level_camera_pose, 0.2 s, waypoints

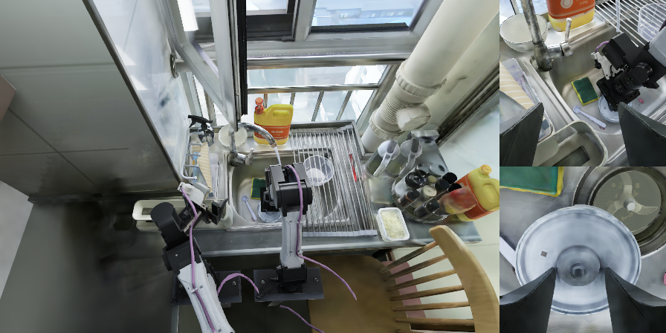R 85 1126 431, -4 95 30, 100 3 3, 47. L -110 773 342, 54 14 83, 84 -1 -54, 69. Camera 982, 0 87 50, 100 0 0
R521781358496595530600503503047 L473693335554514583584499446069

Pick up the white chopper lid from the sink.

R521781359498595530600501503046 L473693335554514583584499446071
